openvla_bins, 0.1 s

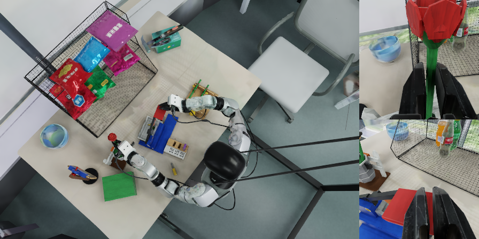R -87 -59 1181, -94 5 32, 4 -96 29, 7. L -304 102 1157, -78 -54 31, 63 -70 35, 9. Camera 1331, 0 -28 -96

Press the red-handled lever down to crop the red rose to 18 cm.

128 128 128 128 128 128 23 128 130 132 128 128 128 0
